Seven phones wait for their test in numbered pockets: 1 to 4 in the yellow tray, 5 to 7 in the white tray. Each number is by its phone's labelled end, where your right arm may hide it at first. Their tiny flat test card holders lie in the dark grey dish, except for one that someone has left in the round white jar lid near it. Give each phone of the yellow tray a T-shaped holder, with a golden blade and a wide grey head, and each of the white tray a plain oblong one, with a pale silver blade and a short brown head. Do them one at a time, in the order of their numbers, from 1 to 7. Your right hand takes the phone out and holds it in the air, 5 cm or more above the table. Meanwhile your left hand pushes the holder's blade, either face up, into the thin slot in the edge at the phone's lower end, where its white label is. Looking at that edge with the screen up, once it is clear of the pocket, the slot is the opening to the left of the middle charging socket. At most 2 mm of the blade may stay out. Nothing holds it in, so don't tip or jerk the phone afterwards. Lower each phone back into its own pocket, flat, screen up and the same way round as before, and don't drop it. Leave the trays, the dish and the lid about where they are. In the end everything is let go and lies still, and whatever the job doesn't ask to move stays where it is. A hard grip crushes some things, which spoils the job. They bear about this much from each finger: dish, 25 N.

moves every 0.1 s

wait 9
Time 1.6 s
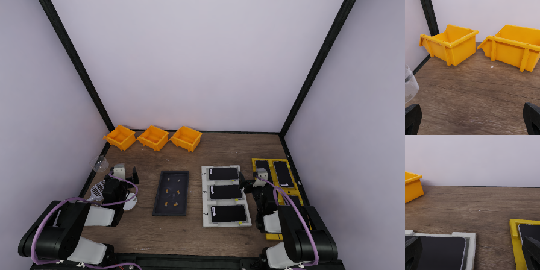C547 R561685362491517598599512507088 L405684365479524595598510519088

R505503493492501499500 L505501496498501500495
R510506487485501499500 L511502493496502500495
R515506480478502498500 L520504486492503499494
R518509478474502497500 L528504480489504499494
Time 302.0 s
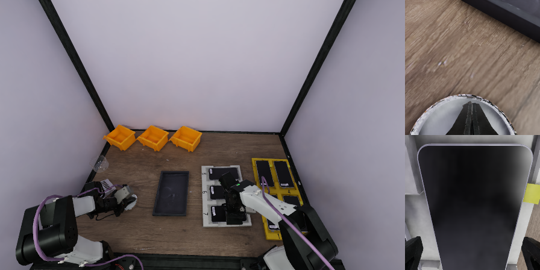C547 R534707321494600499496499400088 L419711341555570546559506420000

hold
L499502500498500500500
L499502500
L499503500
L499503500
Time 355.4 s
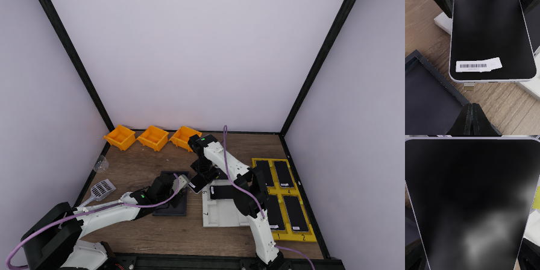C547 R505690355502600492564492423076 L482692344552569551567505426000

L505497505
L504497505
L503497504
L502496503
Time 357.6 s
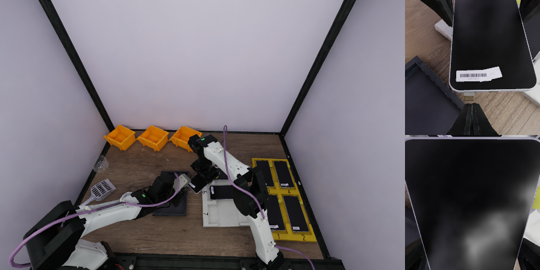C547 R505690355502600492564492423076 L483691346553567552567506426000

R493500495
R492500495
R494500496
R496500497
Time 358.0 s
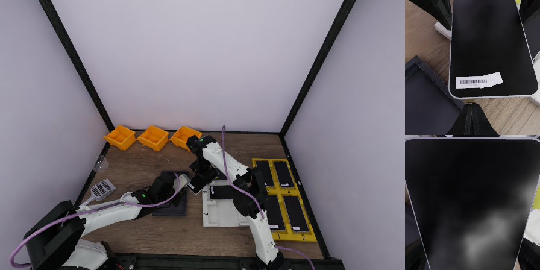C547 R504690354503600492565492424076 L483691346553567552566505425000

R496500497
R496500497
R496500497
R496500497
R496500497
R496500497
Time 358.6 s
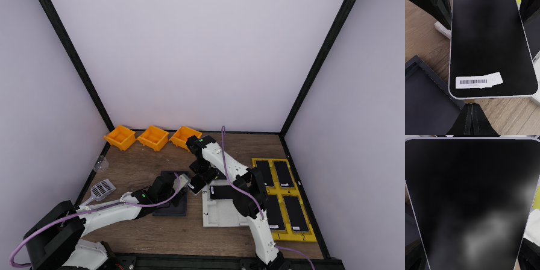C547 R503690354503600493565492424076 L483691346553567552566505425000

R497500498
R497500498
R498500498
R498500499
R498500498
R498500499
R498500499
R498500499
R498500499
R498500499
R498500499
R498500499
R498500499
R498500499
R498500499
R498500499
hold
R507502491500504501490 L492499492
R515505483500510502490 L484498484
R525508473501517502490 L478495478500500500530
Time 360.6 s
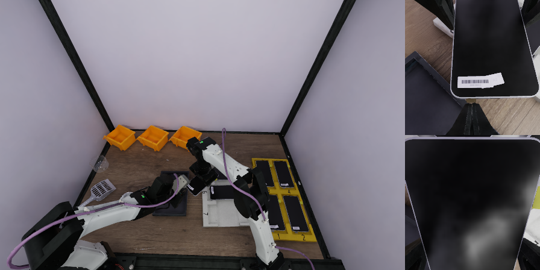C547 R504692351501600491562492422076 L482691344553567552566505425002

R535506469502522500490 L474490475501500500530
R530502483505519499490 L477497479499500502525
R532503489507521499490 L478511479496500505500
R535507491508524499490 L479522480493500507500
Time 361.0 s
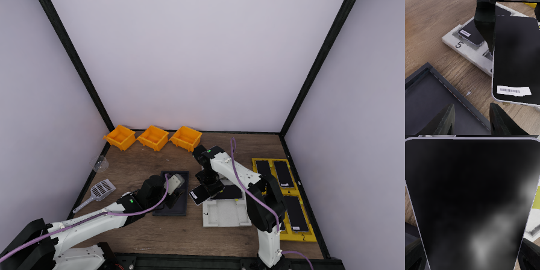C547 R509692340497599489550492414076 L479682341557561556567506426030

R534511492506521497490 L481526481492500508500
R539510488506523497490 L483524484493500507500
R540509490507525497490 L486521487494500506500
R538510492506522497490 L487522488494500506500
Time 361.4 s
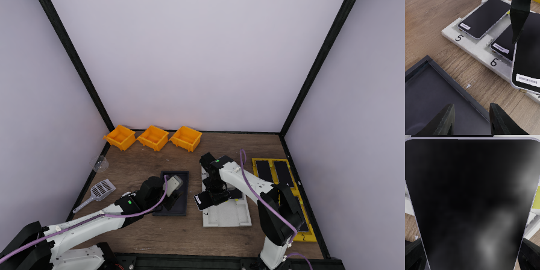C547 R516695332494599491534494406076 L477683340556562555567506426030

R541510488505524496490 L488521488495500505500
R541511488506525496490 L488521488495500505500
R538513490505521496490 L490518490495500505500
R538514489504522495490 L494511494497500503500
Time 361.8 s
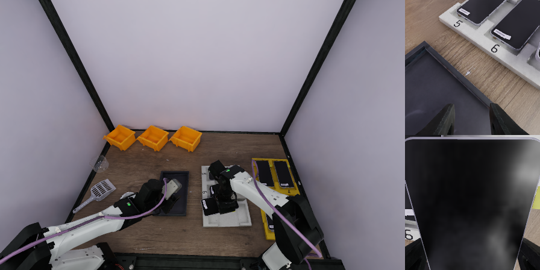C547 R523696325491599493517495402076 L475687337553567552566506425030

R535514493504521496490 L498504498
R535517492504521495490
R531515495503516495490
R524516501504511495490
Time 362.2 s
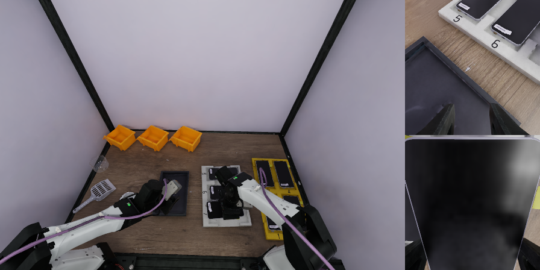C547 R528698321490599495503495400076 L474688337552568552566506425030

R519518506504508494490
R518522505503506494490
R519521504503505494490
R519521504503505493490
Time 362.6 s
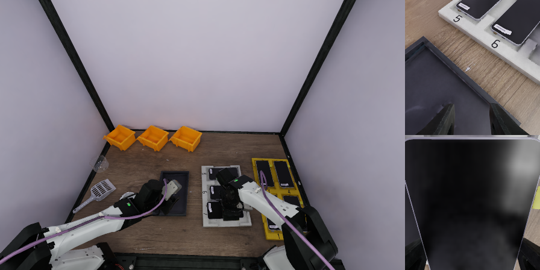C547 R528700321489599497501497400076 L474688337552568552566506425030

R519518505502505493490
R518517505502505493490
R518519506502504493490
R519521504501504493490
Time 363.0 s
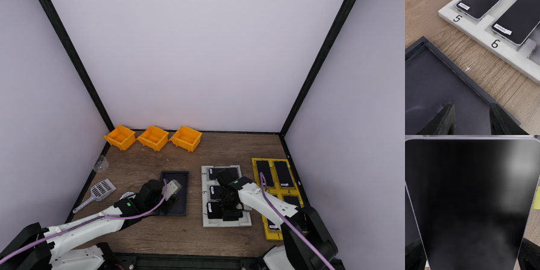C547 R528702321488599498500498400076 L474688337552568552566506425030

R520520503501504492490
R520517503501504492490
R520515503501504492490
R520514503501504492490
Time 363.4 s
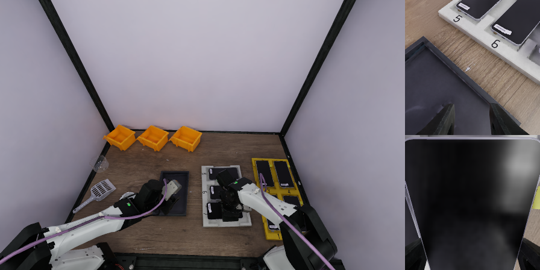C547 R528704321488599498500498400076 L474688337553568552566506425030

R520514503500504492490
R518513502500504493490
R514508503501503494490
R509503503502501495490
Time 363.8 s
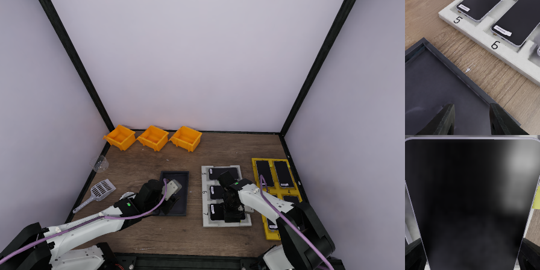C547 R531707321492600497497497400076 L474688337553567552566506425030

R504500503502500497490
R502499502
hold
hold
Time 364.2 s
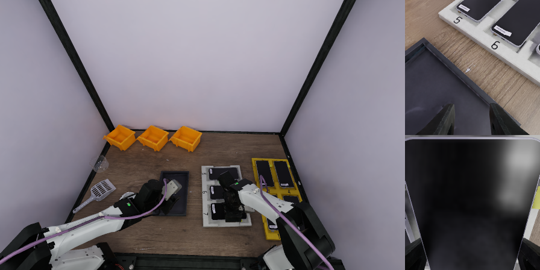C547 R533707322494600499497499400076 L474688337553567552566506425030

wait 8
R500502499499500500490
R501505498498500499490
R501507497497500498490
R501509496496500498490
R502510496496500498490
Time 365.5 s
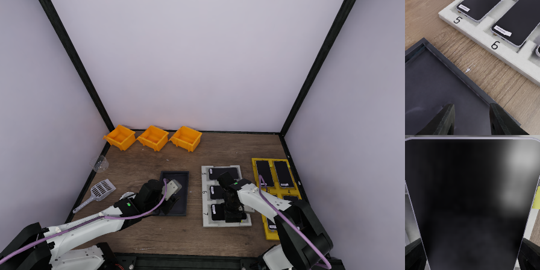C547 R533709321496600497497497400076 L474688337553567552566506425030

R502509497496501498490
R502508497497500498490
R501508497497500498490
R501506498
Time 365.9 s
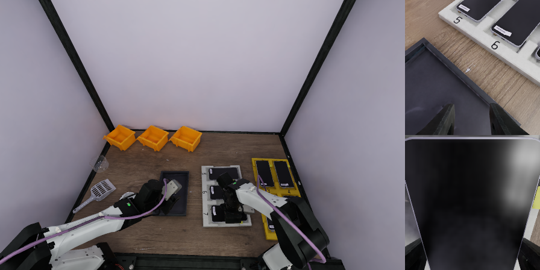C547 R533711321497600494497494400076 L474688337553567552566506425030

R501506498
R501504499
R501504499
R501504499
R501504498
R501504498
R501503498
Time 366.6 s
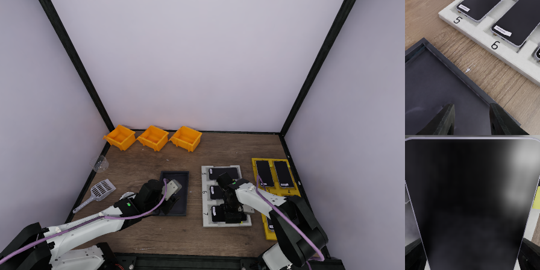C547 R533711321498600494496494400076 L474688337553567552566506425030

R501503498
R501502498
hold
R501501499
R501501499
R501501499
R501501499
R501501499
hold
R501500499
hold
R501499499499500499514
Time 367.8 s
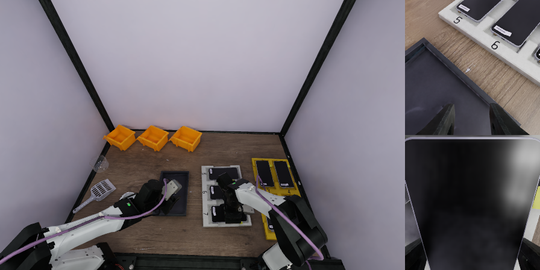C547 R533711321498600493496493400076 L474688337553567552566506425030

R501499499499500499513
R501499500499500499512
R500499501
R499498501
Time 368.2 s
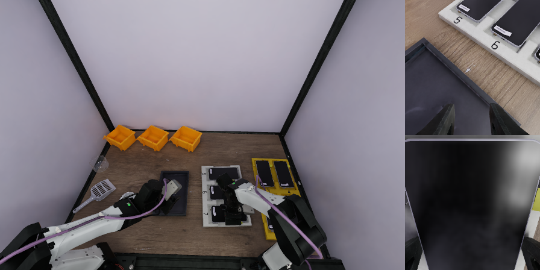C547 R534712320498600493496493400088 L474688337553567552566506425030

R499498501
R499488501
R499478501
R499465501
R497454504
R497453504503500502500
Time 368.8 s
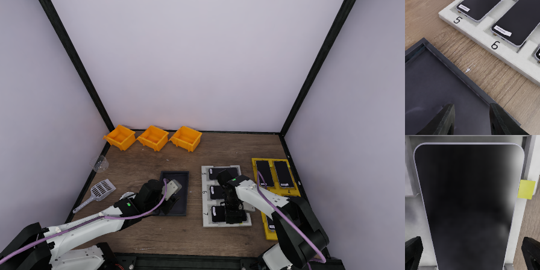C547 R533705321499600492496492400088 L474688337553567552566506425030

R499457502
R501468498
R501475498
R500482499
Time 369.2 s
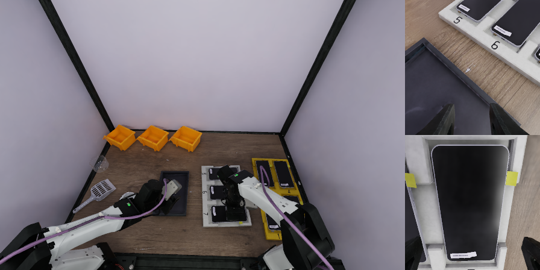C547 R533698321499600492496492400088 L474688337553567552566506425030

R499485501
R499487502
R498488504503500502500
R497488505504500502500
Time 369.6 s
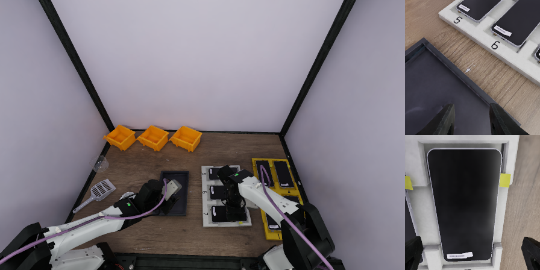C547 R534697319500599490496490401088 L474688337553567552566506425030

R497488506504500503500
R497489505504500502500
R498493504
R499498501
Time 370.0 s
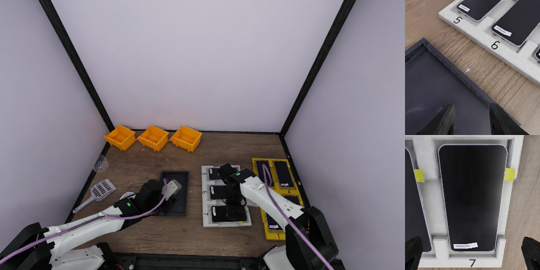C547 R533694321498600494496494400088 L474688337553567552566506425030

hold
hold
hold
hold
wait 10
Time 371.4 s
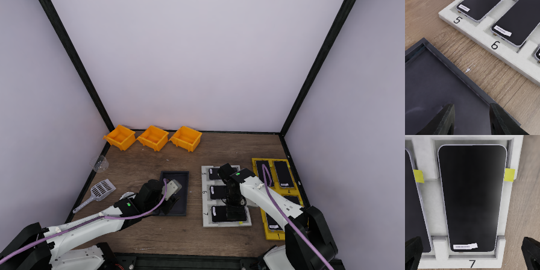C547 R533694321498600493496493400088 L474688337553567552566506425030

hold
hold
hold
hold
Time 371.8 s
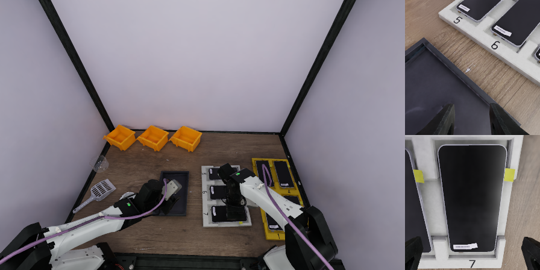C547 R533694321498600493496493400088 L474688337553567552566506425030

hold
hold
hold
